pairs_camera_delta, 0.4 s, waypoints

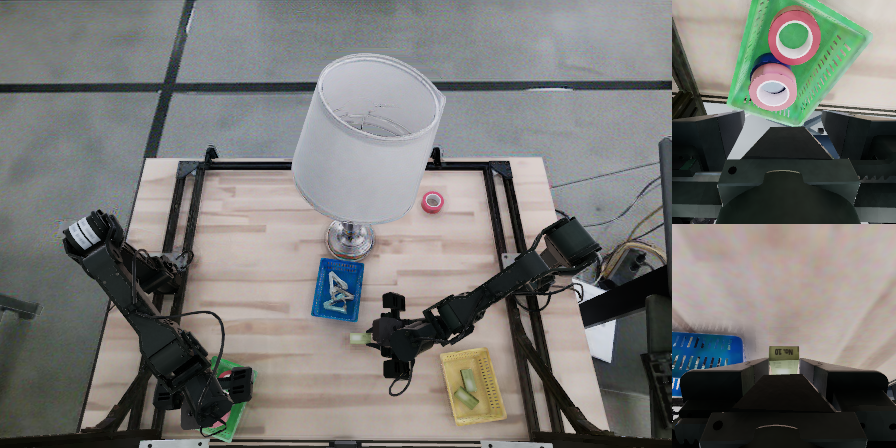R 84 271 974, -69 28 67, -3 91 -41, 25. L -259 374 863, 3 70 72, 100 -9 4, 78. Camera 1052, -1 -42 -91

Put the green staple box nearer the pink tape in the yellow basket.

R: position x=+143 y=+21 z=-66 rotation rx=+1.3 ry=+8.2 rz=-14.4 grip=-25 | L: position x=+0 y=+0 z=+0 rotation rx=+0.1 ry=-0.1 rz=-0.1 grip=+1
